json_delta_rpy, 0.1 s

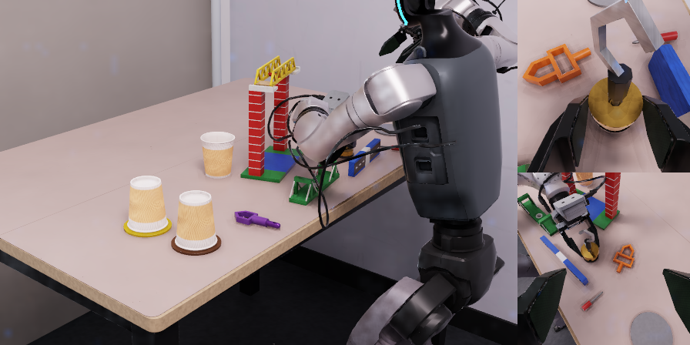R 229 -294 208, 48 65 -59, 80 -60 -1, 82. L 265 -163 34, -3 -84 -54, -100 4 -1, 44. Camera -489 1169 564, 55 -75 -37, -80 -60 1

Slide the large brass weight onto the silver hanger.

{"left": {"position": {"x": -0.2, "y": 0.6, "z": -0.8}, "grip": 0.38}}
